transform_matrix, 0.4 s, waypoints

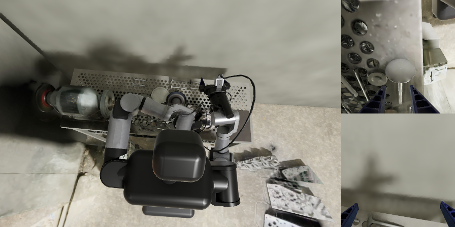R 536 -211 190, 95 17 -27, 17 -99 -1, 103. L 251 6 37, 4 20 -98, -99 16 -1, 32. Camera 31 5 1081, 30 0 -96, 6 -100 1
right matrix: 0.272 0.172 0.947 0.536 0.033 -0.985 0.169 -0.211 0.962 -0.014 -0.274 0.190; gripper: 0.103
left matrix: -0.154 -0.987 0.040 0.251 -0.967 0.159 0.201 0.006 -0.205 -0.008 -0.979 0.037; gripper: 0.032

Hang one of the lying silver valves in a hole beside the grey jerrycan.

left matrix: -0.155 -0.987 0.036 0.249 -0.967 0.159 0.200 0.008 -0.203 -0.004 -0.979 0.024; gripper: 0.031
